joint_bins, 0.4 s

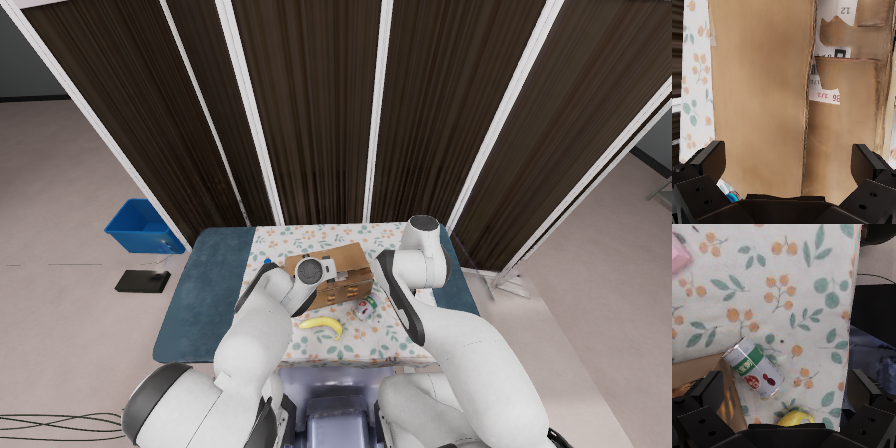R joints 1 -41 0 -154 0 112 45, 323 -245 313, -1 0 -100, -100 -2 1, 85. L joints 14 -26 -42 -161 7 164 -3, 427 84 233, 48 11 -87, -85 -19 -50, 85. Camera -105 -25 1141, 66 0 -76, -2 -100 -2

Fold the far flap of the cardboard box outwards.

128 128 128 128 128 128 128 255 172 152 99 142 154 142 114 255
